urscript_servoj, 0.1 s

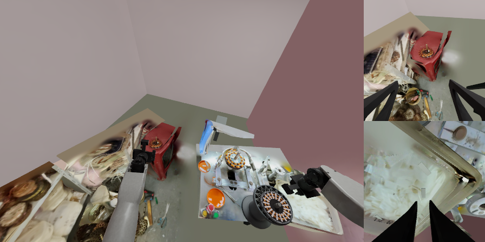R joints 22 -59 -3 98 40 1 75, 372 -558 132, -1 -11 -99, 99 15 -3, 21. L joints -5 9 0 -97 0 40 0, 608 297 144, 79 10 -60, 0 -99 -16, 89. Torso joints -100. Base. Camera 158 59 868, 72 0 -70, 0 -100 0
servoj([0.3842, -1.0272, -0.0439, 1.7152, 0.6962, 0.0194, 1.3177]) # right
rq_move(196) # right
servoj([-0.0801, 0.1537, 0.0062, -1.6911, -0.0084, 0.6959, -0.0038]) # left
rq_move(2) # left
set_torso([-0.100])
set_base([0.000, 0.000, 0.0000])

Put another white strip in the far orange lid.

servoj([0.3794, -1.0223, -0.0319, 1.7048, 0.7060, 0.0194, 1.3132]) # right
rq_move(192) # right
set_base([0.000, 0.000, -0.0002])
